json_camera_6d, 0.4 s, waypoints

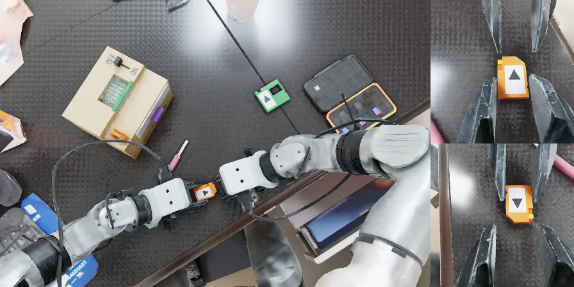R 13 83 692, -71 40 59, -35 -92 20, 29. L -30 93 695, 81 -15 57, 32 93 -20, 26. Camera 720, -1 -20 -98
{"right": {"position": [0.013, 0.083, 0.692], "rotation": [-0.618, 0.063, -0.783, -0.347, -0.916, 0.200], "gripper": 0.029}, "left": {"position": [-0.030, 0.093, 0.695], "rotation": [0.496, -0.345, -0.796, 0.316, 0.926, -0.205], "gripper": 0.026}}

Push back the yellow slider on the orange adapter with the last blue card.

{"right": {"position": [0.012, 0.082, 0.693], "rotation": [-0.623, 0.050, -0.781, -0.328, -0.923, 0.202], "gripper": 0.030}, "left": {"position": [-0.030, 0.093, 0.696], "rotation": [0.496, -0.347, -0.796, 0.317, 0.926, -0.205], "gripper": 0.000}}
